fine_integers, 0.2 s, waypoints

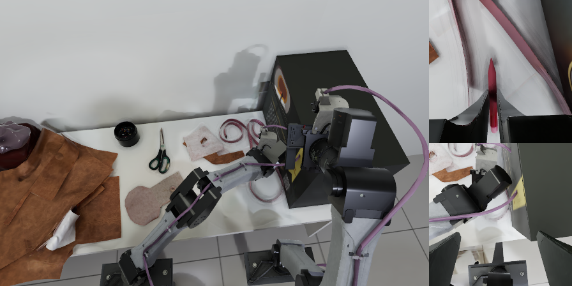R 198 -251 395, 75 -6 -66, -8 -100 0, 87. L 350 -213 19, 61 -12 -78, -22 -97 -2, 8. Camera -90 -13 948, 51 -3 -86, -7 -100 -1
19807,-25083,39484,28293,-1081,12874,8657,34971,-21338,1852,28943,-3383,10154,844

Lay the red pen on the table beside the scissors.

19798,-25080,39478,28290,-1086,12875,8700,35125,-21553,7138,28586,-3212,10330,0
